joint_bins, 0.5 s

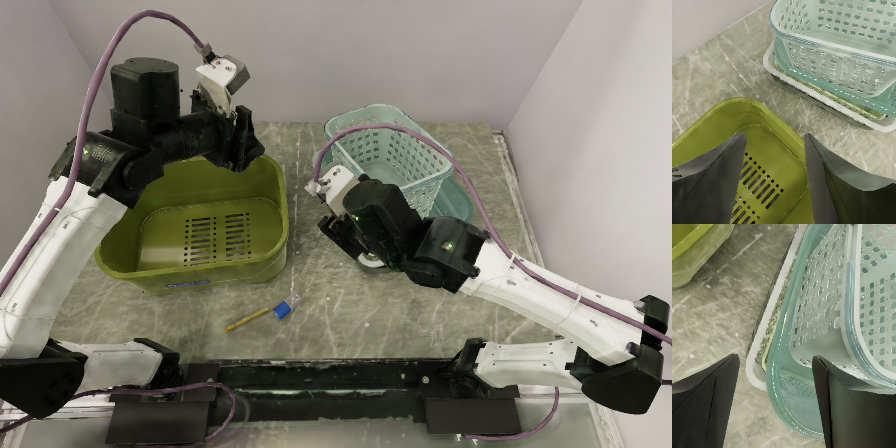R joints 59 70 69 -37 27 -10, 238 -65 270, 75 37 -55, 63 -66 41, 58. L joints -23 75 90 -40 14 7, 329 121 371, 70 -58 -42, -63 -78 1, 45. Camera -124 -3 853, 51 -4 -86, -1 -100 4

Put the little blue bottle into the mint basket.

134 147 123 128 87 86 166 128 128 129 128 129 128 124
